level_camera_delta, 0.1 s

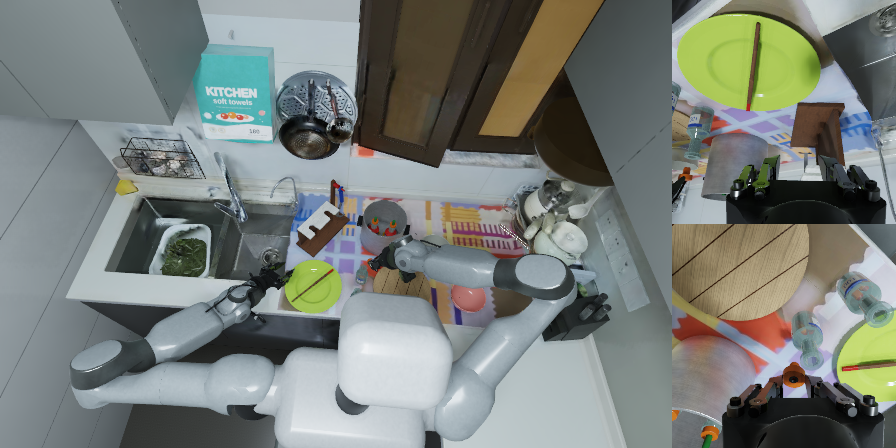R 157 1191 571, -25 89 37, -83 0 -56, 26. L -150 1178 541, 47 57 67, -82 0 57, 45. Camera 1349, 2 85 52, 100 -2 0

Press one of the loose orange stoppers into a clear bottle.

R487501496501495500489 L500500500500500500501
